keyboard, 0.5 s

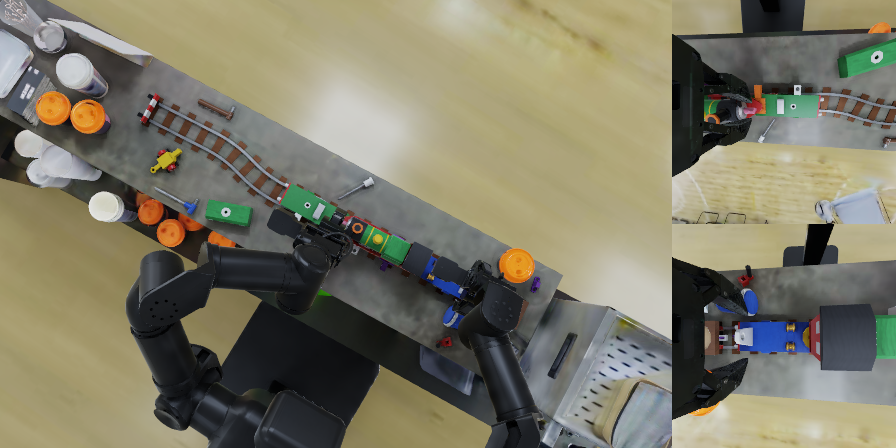R 334 1368 -60, 0 100 -1, 46 0 89, 81. L 0 1304 101, 14 95 29, 43 -32 84, 32. Camera 1438, 0 100 8, 100 0 0

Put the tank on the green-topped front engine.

L> r4 s1
